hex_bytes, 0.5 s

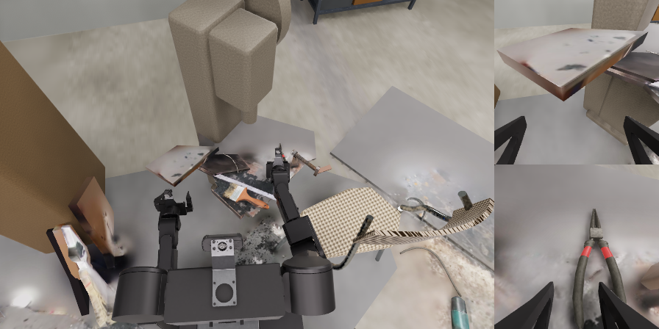R 129 1191 697, 0 63 77, 100 -2 1, 46. L -301 1148 524, -4 38 92, 100 -1 5, 99. Camera 1205, 0 86 50, 100 0 0

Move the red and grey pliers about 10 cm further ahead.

77C80786A80080080089C800800800800800800028
